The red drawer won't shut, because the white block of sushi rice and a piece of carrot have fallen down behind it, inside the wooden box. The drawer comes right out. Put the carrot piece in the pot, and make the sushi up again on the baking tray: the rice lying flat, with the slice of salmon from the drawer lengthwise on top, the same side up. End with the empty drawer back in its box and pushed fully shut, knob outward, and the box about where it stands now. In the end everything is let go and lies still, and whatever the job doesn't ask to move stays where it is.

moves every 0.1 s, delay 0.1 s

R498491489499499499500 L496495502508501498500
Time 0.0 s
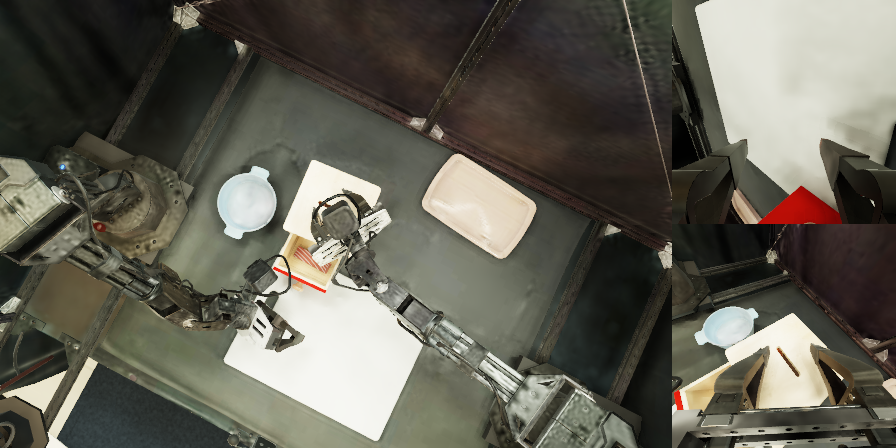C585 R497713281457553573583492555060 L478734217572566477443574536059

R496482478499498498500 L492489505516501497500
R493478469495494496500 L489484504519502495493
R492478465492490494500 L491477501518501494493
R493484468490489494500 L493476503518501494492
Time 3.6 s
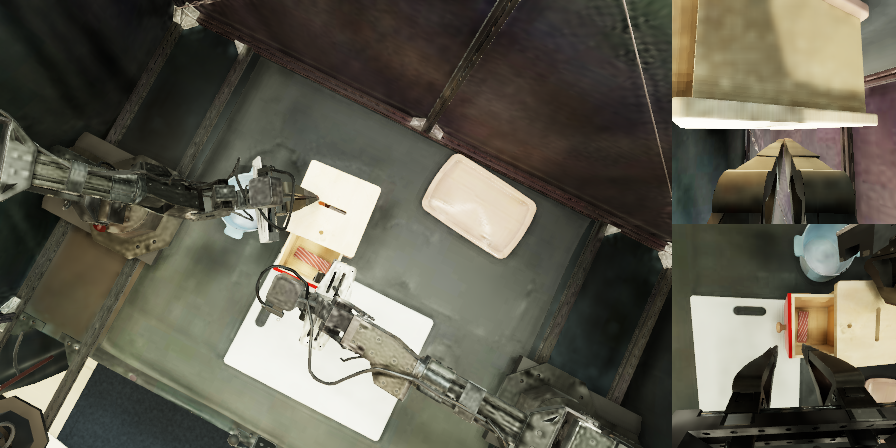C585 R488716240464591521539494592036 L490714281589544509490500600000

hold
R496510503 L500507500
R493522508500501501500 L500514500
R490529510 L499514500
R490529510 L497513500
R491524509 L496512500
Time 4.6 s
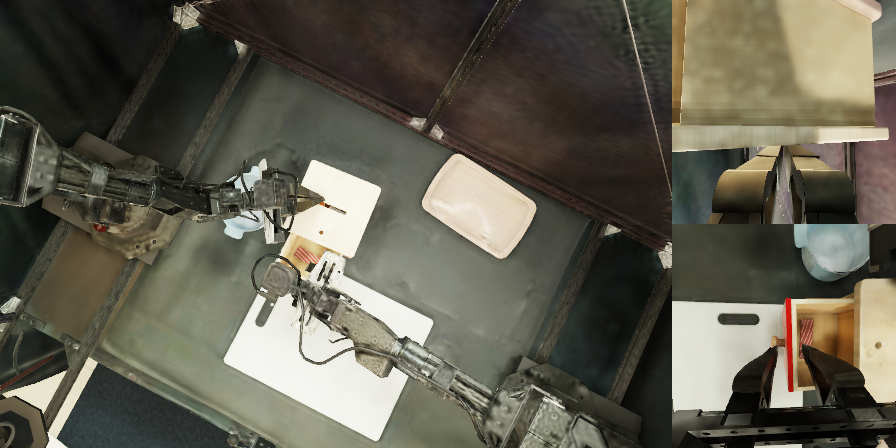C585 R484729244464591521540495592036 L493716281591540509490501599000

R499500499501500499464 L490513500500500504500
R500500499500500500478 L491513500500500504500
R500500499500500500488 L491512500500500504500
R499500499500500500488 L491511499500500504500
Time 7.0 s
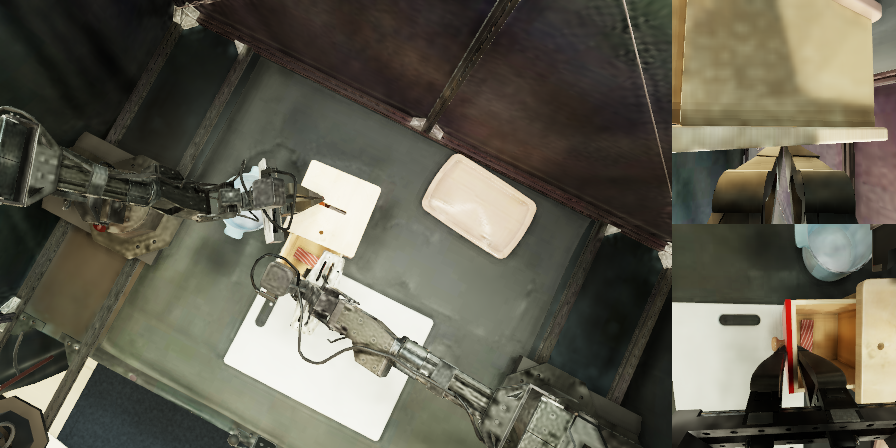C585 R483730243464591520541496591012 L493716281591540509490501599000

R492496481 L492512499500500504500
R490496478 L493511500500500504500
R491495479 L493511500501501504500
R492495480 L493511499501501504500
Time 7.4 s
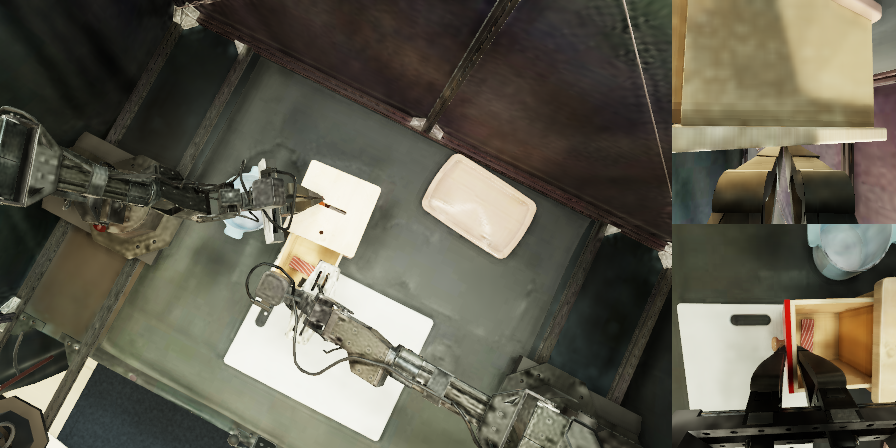C585 R480730237464591519541498591012 L493716281591540509489502599000

R493496479 L492512499500500504500
R491494474 L492512500500500504500
R490491471 L493511499500501504500
R499489461 L487499496501499504500
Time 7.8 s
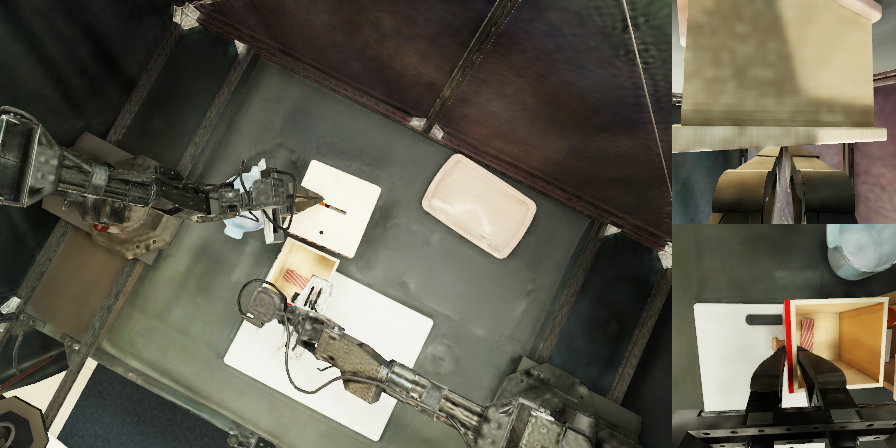C585 R477730230464591519541498591012 L493716281591540509489502599000

R509486452 L482486493501497503500
R526485450 L477483482500493500500
R522488467501497501490 L482485482499493498500
R530490471501497501490 L478485475499489496500
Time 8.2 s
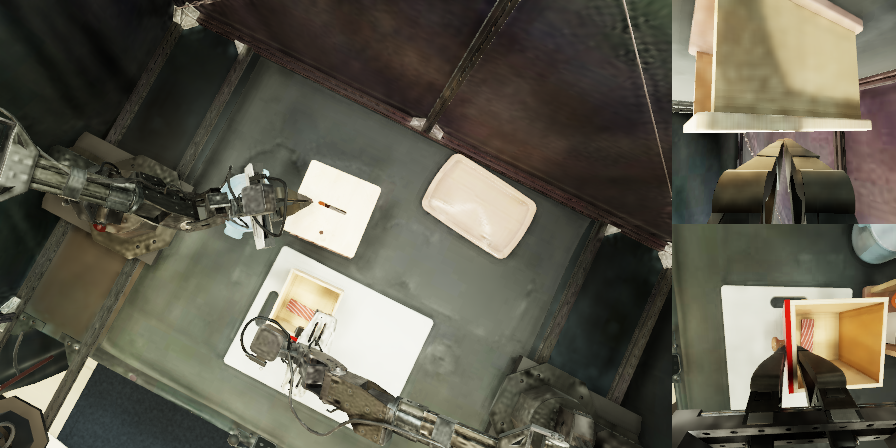C585 R482727214464591518540498592012 L486714276589543515484499599000

R541493468 L473489473500482494500
R548492459 L468491463501480492500
R548492453501497501490 L472497463503479493500
R550495452502497500490 L478500467503478493500
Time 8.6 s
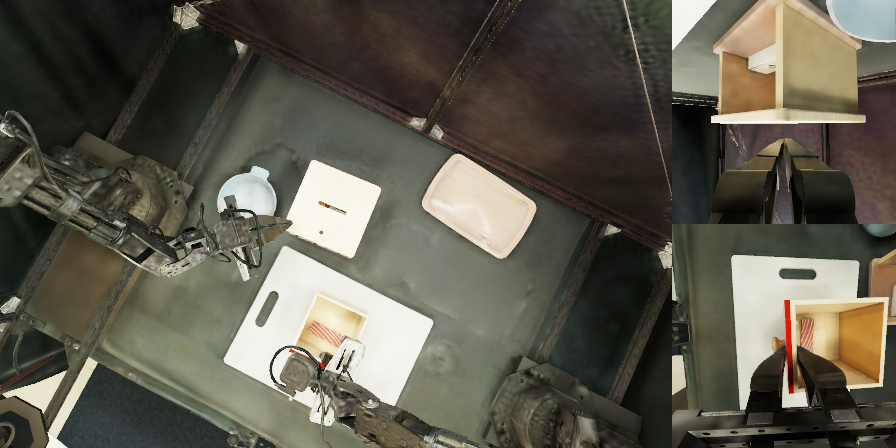C585 R496725202463591518540498592012 L475713266586538535463499593000

R548501457502497499490 L488508473503477493500
R545507460501497499490 L495514475504477493500
R531517475501497499490 L505522480504478493500
R519524488 L511527483504479493500
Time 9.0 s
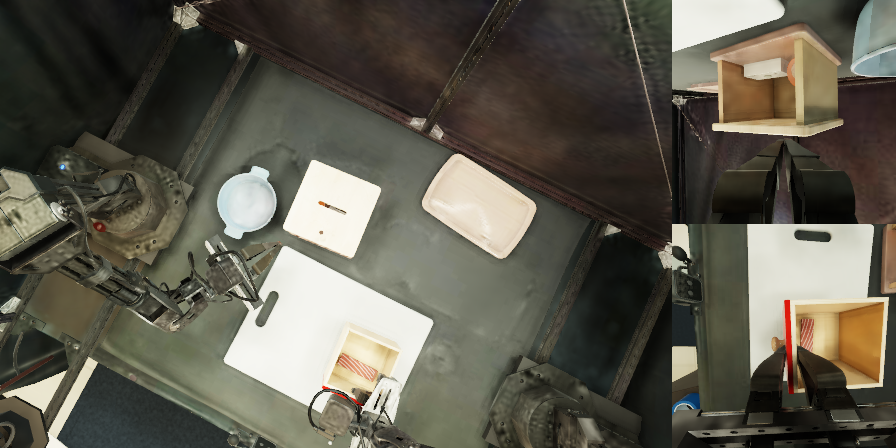C585 R510726188462591518538498592012 L473719257575530559438498579000

R510519497 L518528487504480493500
R507513500 L523526491503479494500
R507508500 L528521494503480494500
R507507500 L530516496502481495500
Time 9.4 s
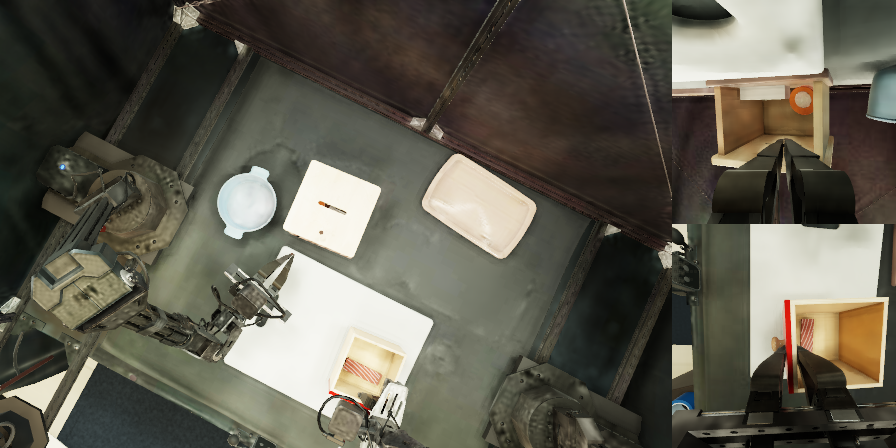C585 R511729187461590518537497593012 L479731254559522577421498561000

R507507500500500498515 L532508498501483496500
R504505499500500499515 L532503499501485497500
R503504499500500499513 L522498499500491497500
R502504500 L512494498500496497500
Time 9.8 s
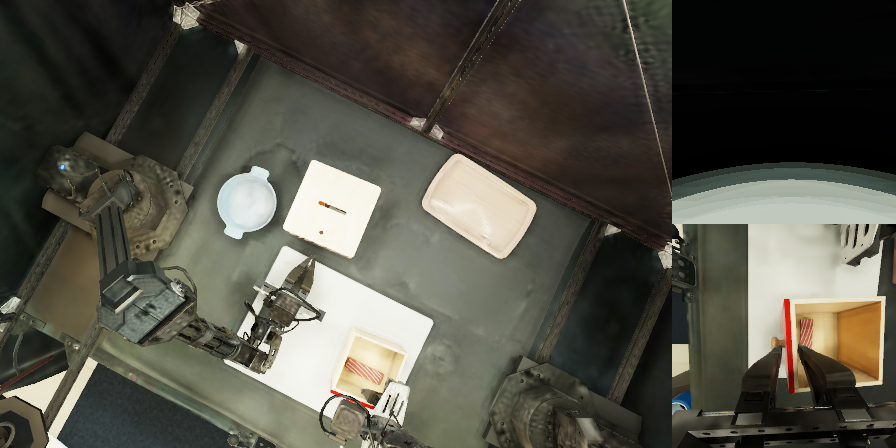C585 R512730188462591519537497593026 L489736254545519587411498546000

R501502499 L505491496
L504491496
L503491496
L503490496
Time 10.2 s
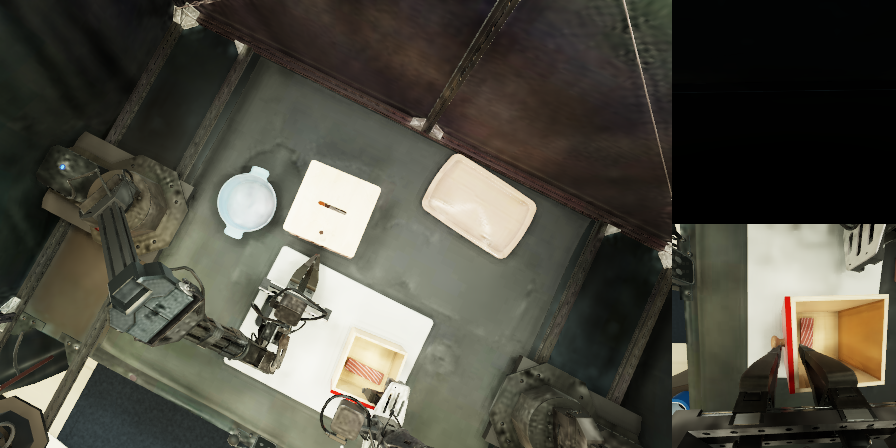C585 R512730187462591518537497593026 L489736254544518588411499545000

R500487500 L503491496
R501473500 L503493497
R497459503501501502500 L502494497
R493452504501502504500 L501495498
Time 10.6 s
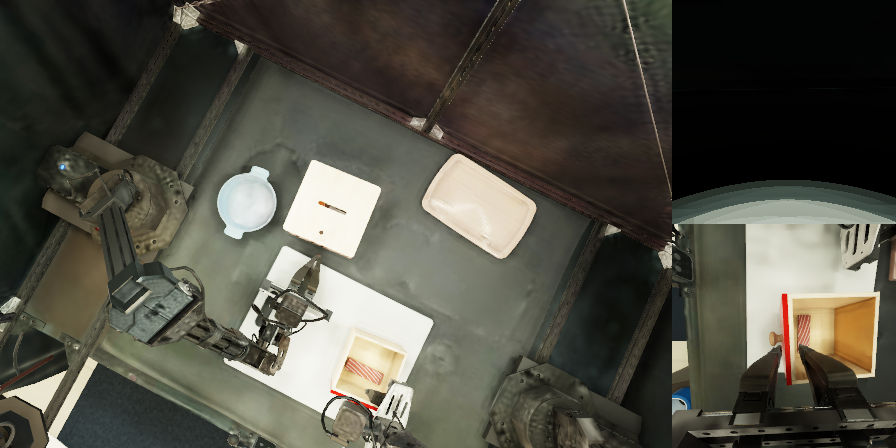C585 R514723188464591519538495592026 L490735253545518588411500545000

R488464514504506509500 L501497499
R484478522507509513500
R482488528509511516508
R482493531510511516508
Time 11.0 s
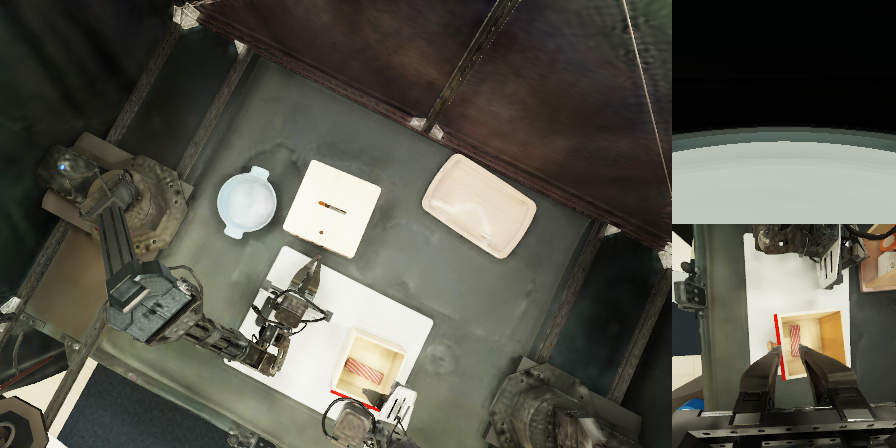C585 R510716193455585528548496588030 L490734253545518588411500546000

R485498532511511514508
R487500533511511513500
R487499533512511513506
R487499533512511513500
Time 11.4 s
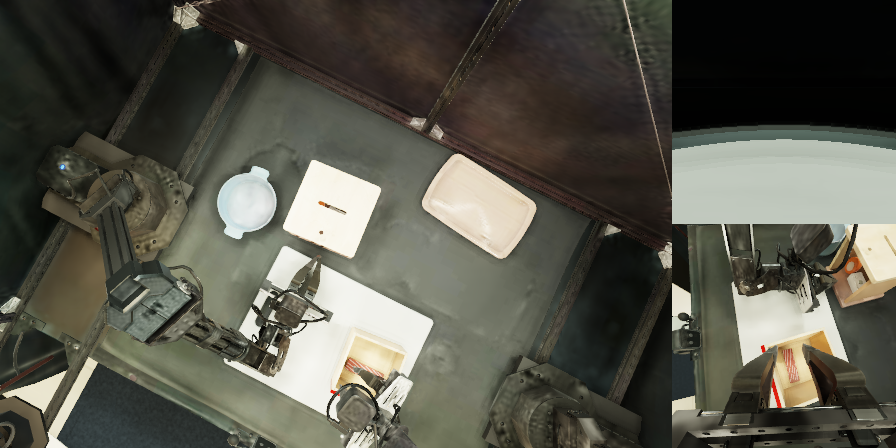C585 R504717203446570547564498577040 L490734253545518587411500546000

R487499534512511513506
R487498534512511513500
R488498535512512513506
R488497534512512512500
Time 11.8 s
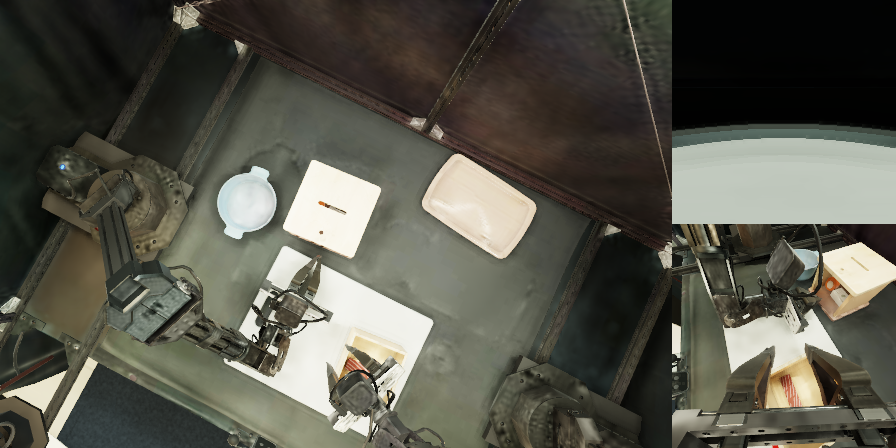C585 R500718213444555562575501567047 L490734253545518587411500546000

R491494524509508508500
R494492514506503504500
R496492508503501503500
R497493507501502502500
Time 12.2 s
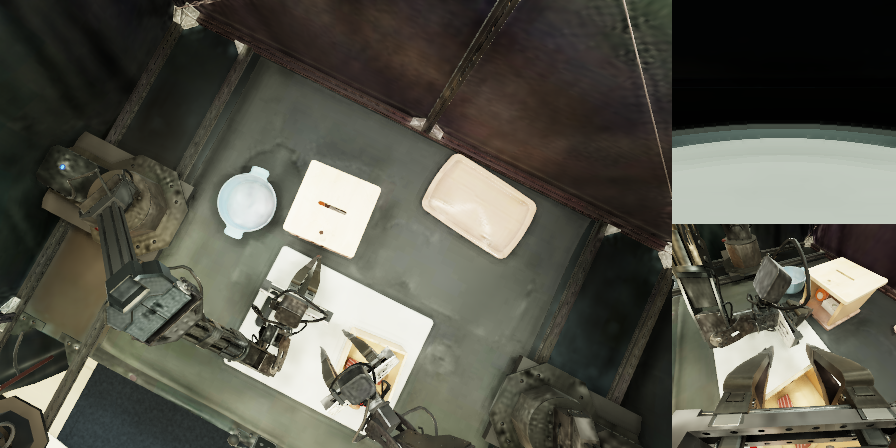C585 R499718216444550566577501564048 L490734253545518587411500546000

R498493507
R499493507
R499495505
R499495504
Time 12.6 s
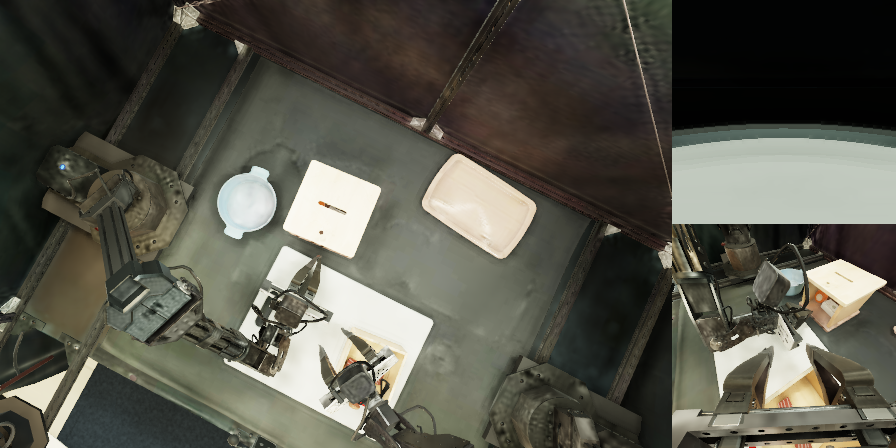C585 R498718218445549567578501563048 L490734253545518587411500546000

R499497501
R499498500
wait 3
L506499507
L514498516500498500500
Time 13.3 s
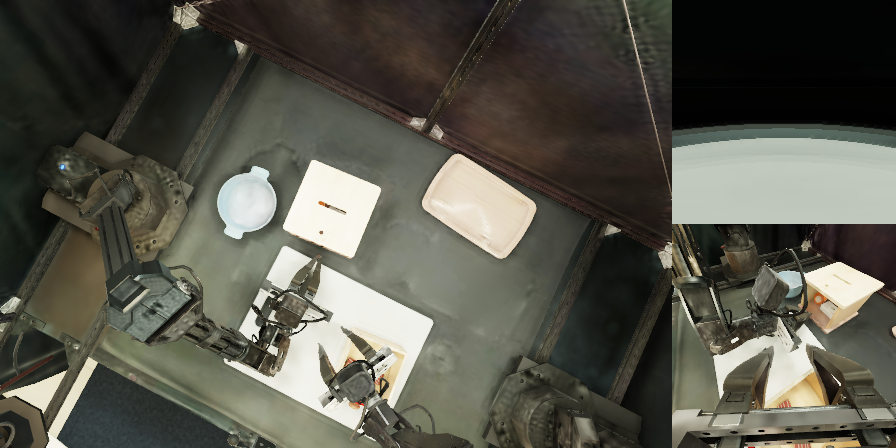C585 R498717218445549568578501562048 L491734254545518587411500546000

L518498525
L518499531
L516499533
L513499533
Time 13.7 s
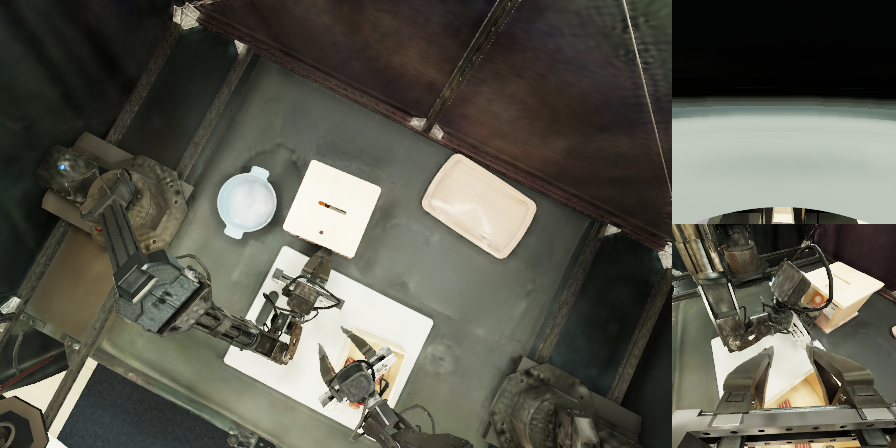C585 R498717218445549568578501562048 L497734263544519588410501544000

L511500533
L510500534
L509501529
L507501523
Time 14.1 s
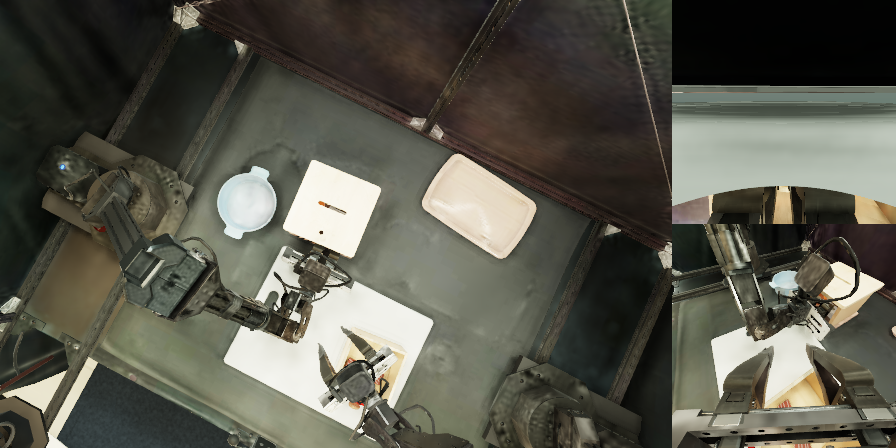C585 R498717218445549568578501562048 L501733272544519588410500544000

L505501519
L504501518
L502500513
L499500508
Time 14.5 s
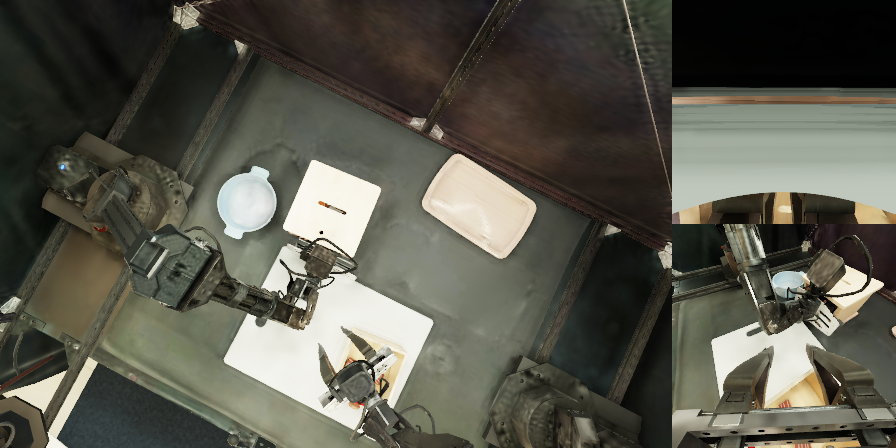C585 R498717218445549568578501562048 L503733276544519588410500545000

L497504505494499503500
L497508504489499506500
L496509505490499505500
L496510506494499504500
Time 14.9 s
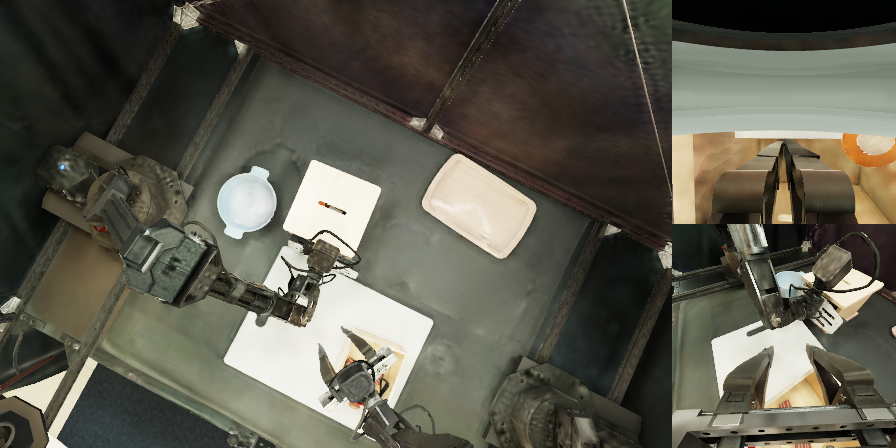C585 R498717218445548568578501562048 L503735276543530585410502544000

L496510506498499503500
L496510505
L496507505
L497506505
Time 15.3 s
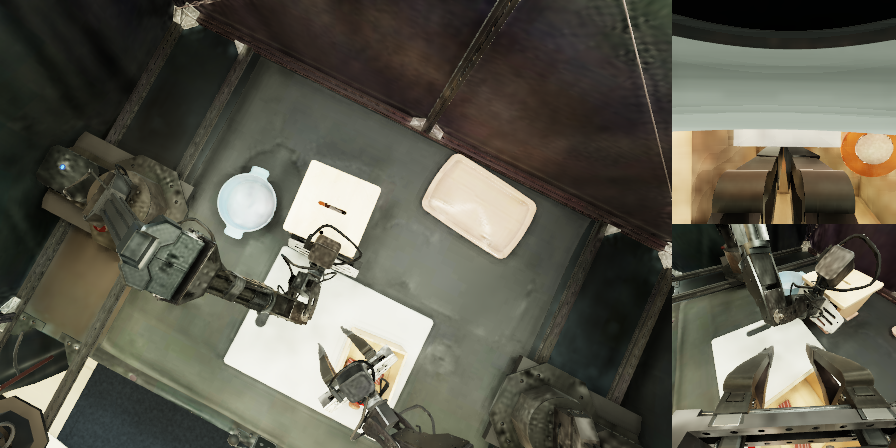C585 R498717218445548568578501562048 L503736277543531585410502544000

L496507505
L496507506
L496506506
L496507506
L497506505
L496506505
L497505504
L497505503
L497505503
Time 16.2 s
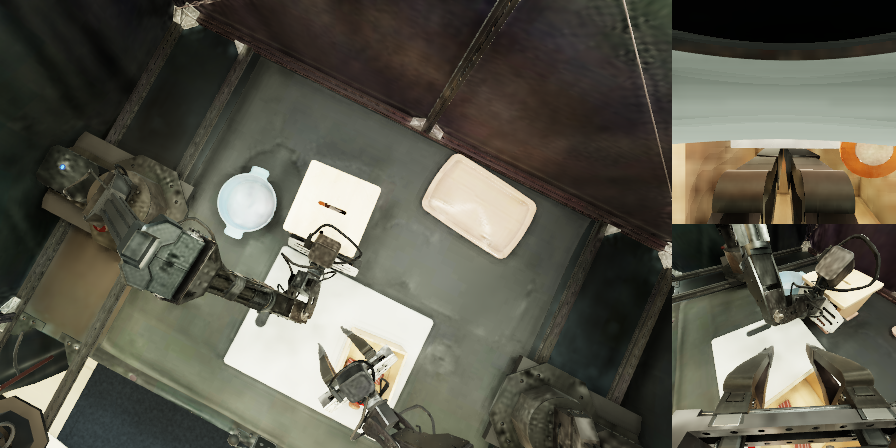C585 R498717218445548568578501562048 L503736277542530585410501544000

L497505503
L497505502
L497505502
L498505502
L497505502
L497505502
L497505502
L498505502
L496505499
L494504496
L493504492
L493504487498500501500
L492505482497501502500
L492505478495501503500
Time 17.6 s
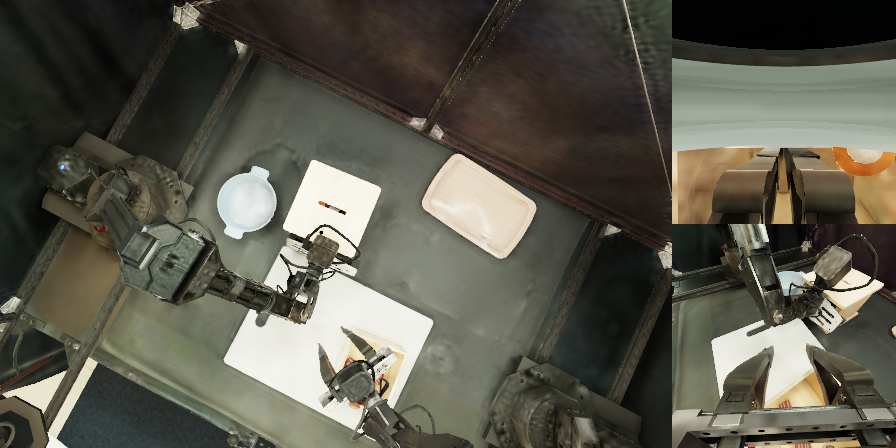C585 R498717218445548568578501562048 L501736276540531586409501542000

L491505474493501503500
L491506472492502503500
L491506470492503504500
L492507469491503504500
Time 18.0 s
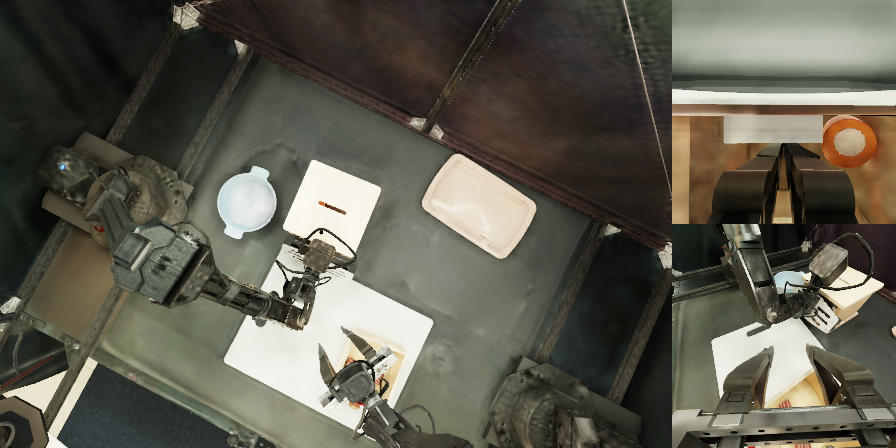C585 R498717218445548568578501562048 L499736272538537585409500541000

L492507468490503505500
L492507468489503505500
L492507466489503504500
L492508465490503504500
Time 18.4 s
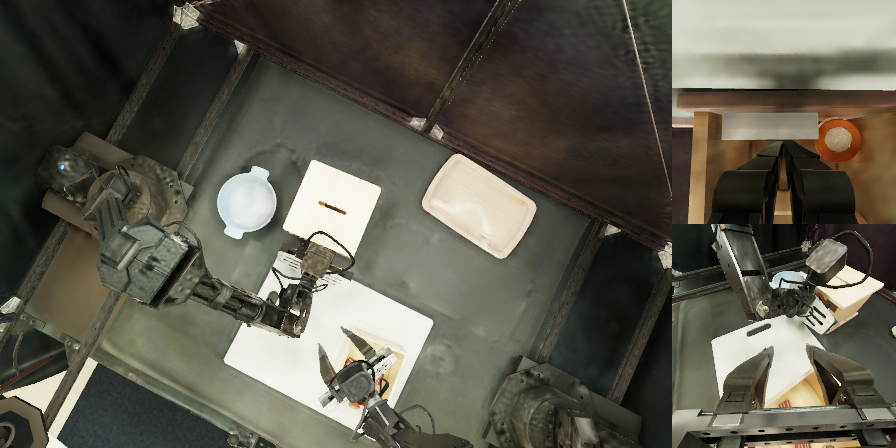C585 R498717218445548568578501562048 L496736268536546581409500540000

L492508465493504503500
L492508466495504502500
L492508464496504501500
L490509464497504501500
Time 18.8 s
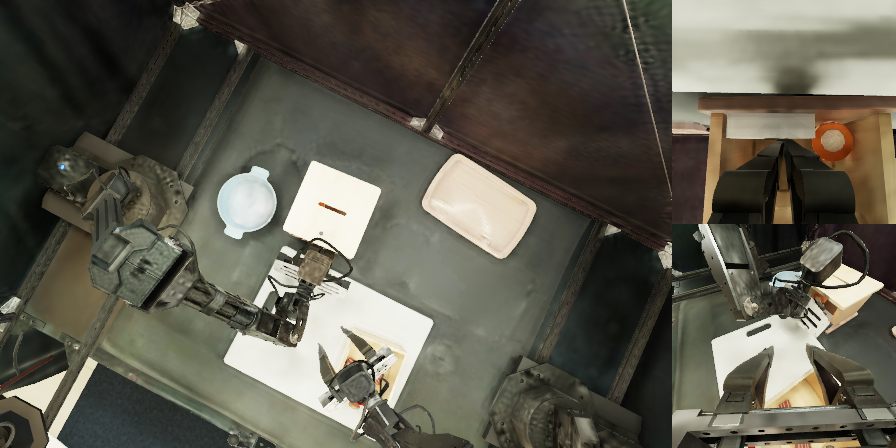C585 R498717218445548568578501562048 L494737261537548579409501542000

L492509472497503502500
L495507482498502502500
L500488491500503498500
L499475493503506497500
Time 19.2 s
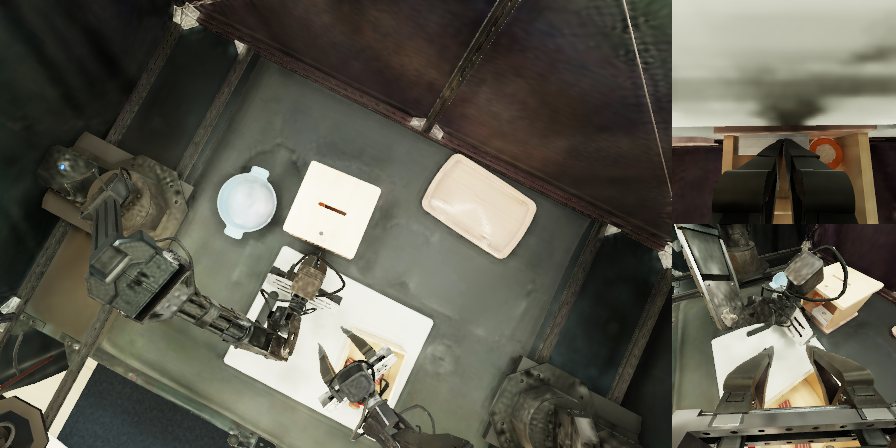C585 R498717218445548568578501562048 L491739257537550578410499543000

L487476498503514496500
L477482502503520496500
L473495504502521496500
L475503505501520497500
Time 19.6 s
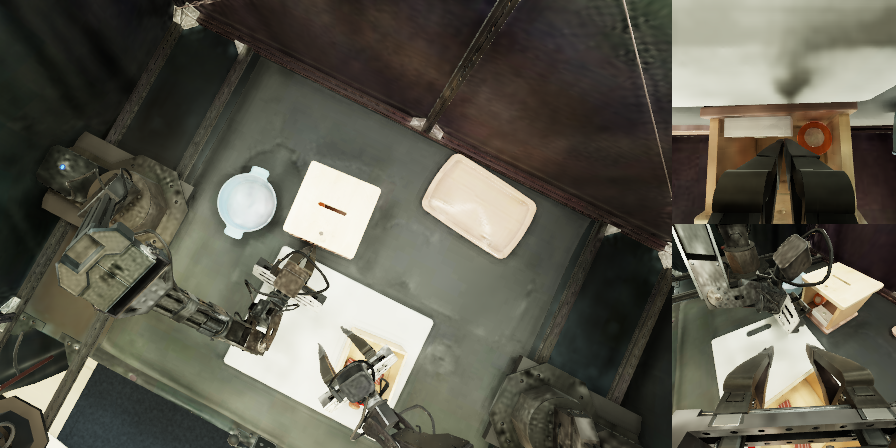C585 R498717218445548568578501562048 L484736260551546573418499557000

L486512502500513498500
L495517498500508499500
L500511495500504499500
L500506495
